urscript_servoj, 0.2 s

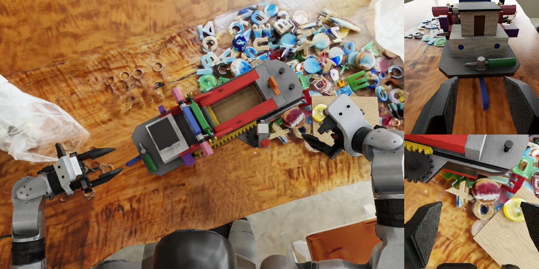R joints -131 -96 115 9 72 41 56, 312 -235 133, 46 46 -76, 71 -71 -1, 72. L joints 15 66 35 -15 -59 16 -70, 226 187 106, 44 -87 -21, -89 -45 -2, 40. Camera 117 -2 846, 23 1 -97, 4 -100 0
servoj([-2.2948, -1.6756, 2.0074, 0.1573, 1.2613, 0.7069, 0.9836]) # right
rq_move(31) # right
servoj([0.2591, 1.1585, 0.6061, -0.2570, -1.0233, 0.2714, -1.2183]) # left
rq_move(130) # left

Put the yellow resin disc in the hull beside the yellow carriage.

servoj([-2.2554, -1.6393, 2.0207, 0.2288, 1.2745, 0.6831, 0.9739]) # right
rq_move(27) # right
